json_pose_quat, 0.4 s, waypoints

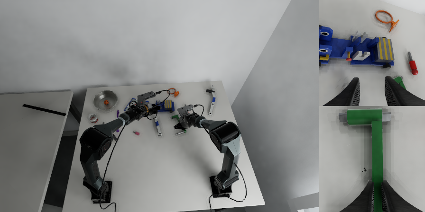R 349 -150 19, 31 11 -94, 33 -94 0, 11. L 408 27 135, 60 -38 -71, -5 -90 44, 32. Camera -187 15 1029, 57 -2 -82, -4 -100 -1
{"right": {"position": [0.349, -0.150, 0.019], "rotation": [0.029, -0.972, -0.164, -0.164], "gripper": 0.011}, "left": {"position": [0.408, 0.027, 0.135], "rotation": [0.220, 0.922, 0.048, 0.315], "gripper": 0.032}}

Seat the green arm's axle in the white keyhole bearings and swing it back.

{"right": {"position": [0.372, -0.138, 0.062], "rotation": [0.028, -0.972, -0.162, -0.165], "gripper": 0.000}, "left": {"position": [0.410, 0.029, 0.134], "rotation": [0.204, 0.908, -0.040, 0.364], "gripper": 0.027}}
